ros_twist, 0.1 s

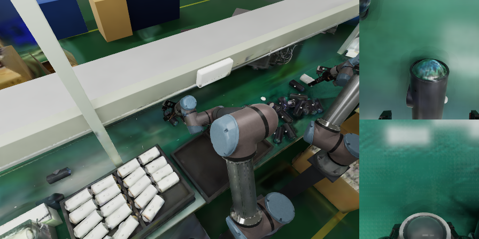R 467 -737 42, 47 1 -89, 0 100 0, 53. L 733 343 68, 52 5 -85, -10 99 0, 88. Camera 48 709 1030, 52 -32 -79, -52 -85 0

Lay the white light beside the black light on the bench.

right_twist: {linear: {x: 0.000, y: 0.000, z: 0.000}, angular: {x: 0.00, y: 0.00, z: 0.00}}
right_gripper: {position: 0.075}
left_twist: {linear: {x: 0.000, y: 0.000, z: 0.000}, angular: {x: 0.00, y: 0.00, z: 0.00}}
left_gripper: {position: 0.088}
